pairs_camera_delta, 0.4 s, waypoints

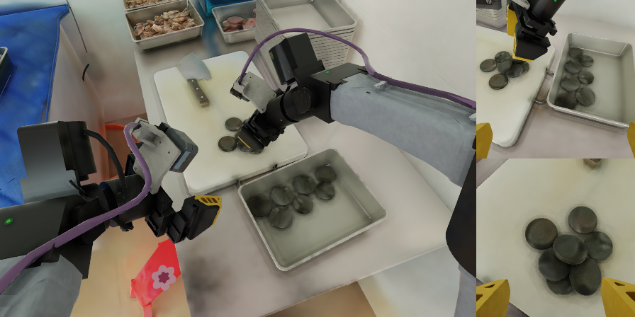R 34 -75 625, -48 13 87, 53 -75 40, 61. L -66 32 439, 69 -18 71, 64 61 -47, 93. Camera 593, -1 -58 -81

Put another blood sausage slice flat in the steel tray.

R: position x=-51 y=-1 z=+30 rotation rx=-3.2 ry=-10.1 rz=-15.7 grip=+1 | L: position x=+1 y=+0 z=+0 rotation rx=-0.2 ry=+0.1 rz=+0.0
